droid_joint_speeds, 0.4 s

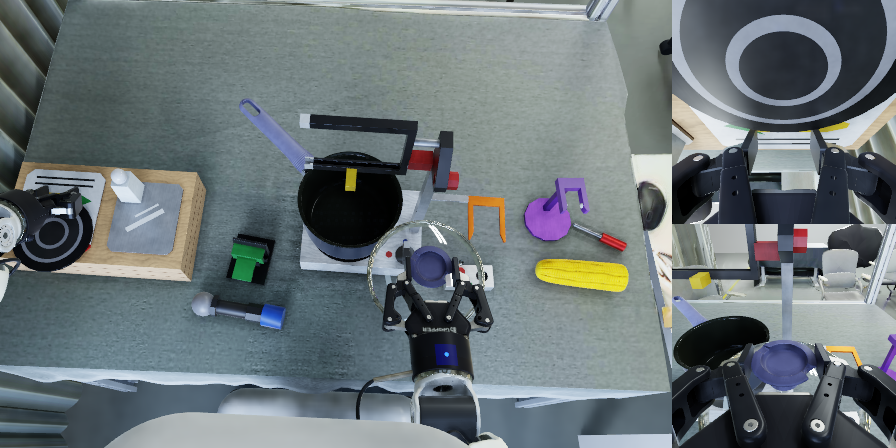R joints 12 -20 35 -132 92 38 39, 352 -159 237, 97 2 -26, 2 -100 -1, 62. L joints -25 42 -24 -59 142 6 38, 500 454 95, 63 -2 -78, 4 100 0, 50. Camera 122 -36 988, 36 1 -93, 4 -100 0

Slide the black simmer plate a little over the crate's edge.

[0.26, -0.21, -0.32, 0.00, -0.38, -0.07, -0.36, 0.76, 0.00, 0.00, 0.00, 0.00, 0.00, 0.00, 0.00, 0.44]
